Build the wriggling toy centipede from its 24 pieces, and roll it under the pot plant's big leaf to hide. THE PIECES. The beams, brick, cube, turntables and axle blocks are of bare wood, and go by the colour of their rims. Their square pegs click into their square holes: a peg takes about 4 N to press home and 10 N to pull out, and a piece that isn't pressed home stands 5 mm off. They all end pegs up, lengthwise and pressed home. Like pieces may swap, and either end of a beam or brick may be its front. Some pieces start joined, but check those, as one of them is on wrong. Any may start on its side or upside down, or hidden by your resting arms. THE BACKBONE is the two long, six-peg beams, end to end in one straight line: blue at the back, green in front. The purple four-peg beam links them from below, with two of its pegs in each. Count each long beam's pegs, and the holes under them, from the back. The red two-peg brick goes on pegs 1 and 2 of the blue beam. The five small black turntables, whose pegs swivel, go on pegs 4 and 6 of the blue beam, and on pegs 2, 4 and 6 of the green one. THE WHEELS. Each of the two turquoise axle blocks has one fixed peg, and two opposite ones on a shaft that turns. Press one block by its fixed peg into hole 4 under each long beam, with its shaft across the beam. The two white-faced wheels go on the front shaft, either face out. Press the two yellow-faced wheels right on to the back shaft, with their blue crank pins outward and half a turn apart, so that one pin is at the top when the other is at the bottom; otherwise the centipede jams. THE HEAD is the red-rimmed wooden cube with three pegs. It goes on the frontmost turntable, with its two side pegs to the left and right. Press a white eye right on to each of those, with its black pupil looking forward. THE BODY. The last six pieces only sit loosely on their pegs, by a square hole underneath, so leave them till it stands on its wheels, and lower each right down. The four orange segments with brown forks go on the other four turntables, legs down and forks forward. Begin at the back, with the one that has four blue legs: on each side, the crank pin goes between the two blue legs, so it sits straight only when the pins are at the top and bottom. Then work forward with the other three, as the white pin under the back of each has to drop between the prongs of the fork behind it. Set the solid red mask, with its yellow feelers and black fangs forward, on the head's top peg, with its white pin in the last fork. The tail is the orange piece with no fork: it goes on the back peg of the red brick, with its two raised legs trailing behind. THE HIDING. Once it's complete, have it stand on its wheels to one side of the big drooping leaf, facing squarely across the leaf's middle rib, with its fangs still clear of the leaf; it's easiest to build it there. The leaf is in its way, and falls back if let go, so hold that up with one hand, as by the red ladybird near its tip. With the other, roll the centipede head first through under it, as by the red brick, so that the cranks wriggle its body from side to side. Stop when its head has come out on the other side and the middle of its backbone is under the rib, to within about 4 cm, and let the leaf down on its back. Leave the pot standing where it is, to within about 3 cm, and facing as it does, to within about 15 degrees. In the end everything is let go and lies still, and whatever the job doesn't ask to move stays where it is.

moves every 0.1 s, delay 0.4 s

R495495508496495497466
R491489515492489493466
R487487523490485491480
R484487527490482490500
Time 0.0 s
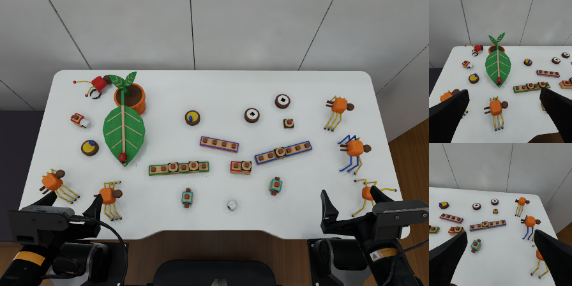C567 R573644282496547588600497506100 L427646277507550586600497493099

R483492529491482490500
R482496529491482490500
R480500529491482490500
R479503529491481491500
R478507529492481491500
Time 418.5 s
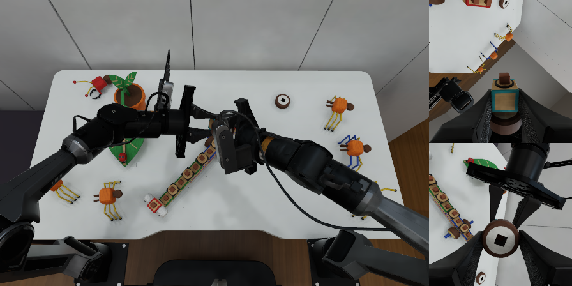C567 R505637314443559557486425564051 L504642318591539513520431570031

R506521503497501494490 L513473472501511492490
R505514501498501496490 L510480479500509494490
R504510501499501497490 L508485484500507495490
R504509501499501497490 L506488487500505496490
R503510501498501497490 L506489489500505497490
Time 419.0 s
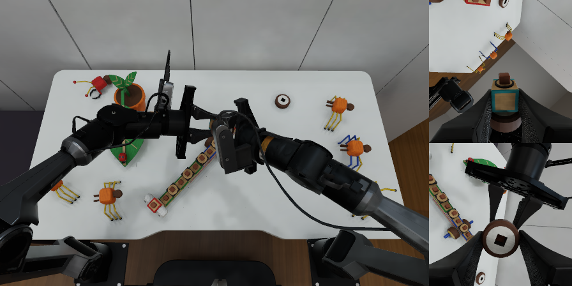C567 R505637314443559557486424564051 L504641318591539514519431570031

R502508500499501498490 L504492491500504497490
R502507500 L503494493500503498490
R502505500499500498490 L502495495500502498490
R502503500500500499490 L502497497499502499490
R502502499 L501499499499501499490
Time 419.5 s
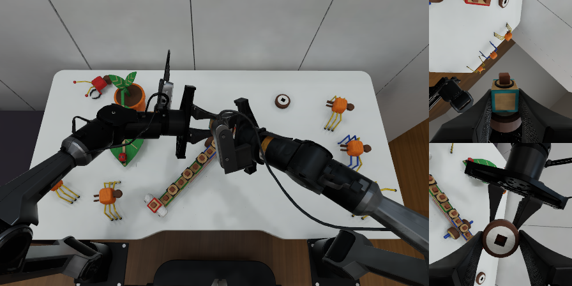C567 R505637314443559557486425564051 L504641318591539514519431570031

R501500499 L500501501499500500490
R501500499500500500490 L499501501
hold
hold
hold
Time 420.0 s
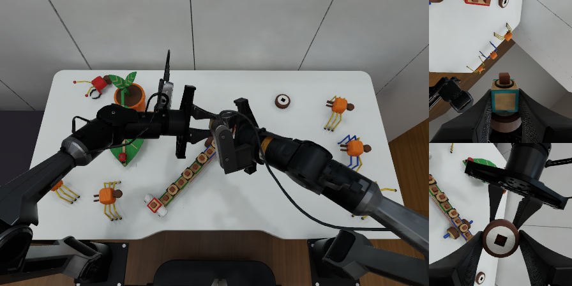C567 R505637314443559557486424564051 L504641318591539514519431570031

hold
R501501499500500500516
R501500499500500500516
R501500499500500500514
R501501500
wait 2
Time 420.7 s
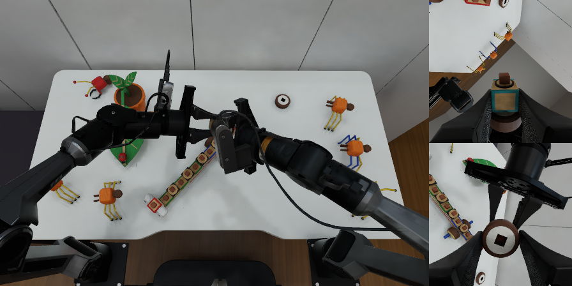C567 R505637314443559557486424564065 L504641318591539513519432571031

hold
hold
hold
hold
hold
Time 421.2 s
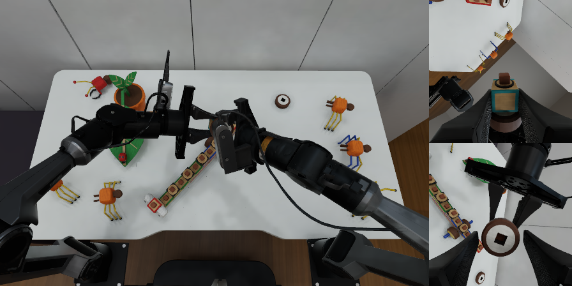C567 R505637314443559557485424564066 L504641318591539513519432571031

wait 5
R508488493500500500520
R515478487500501500520
R520464498495507500510
R519453513491512501500
R518462526487516502500
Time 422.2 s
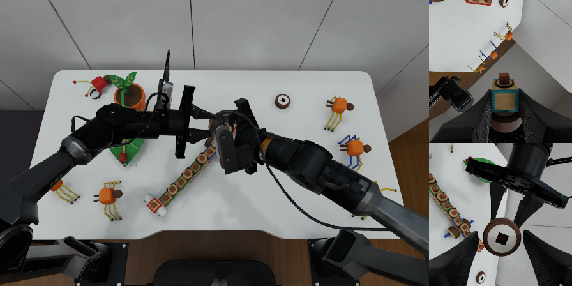C567 R505637314443559557485424563076 L504641318591539513519432571031

R517480533484518501500
R515502536481518500500
R514514538481518499500
R509514527486513500500
R509517526487512500500
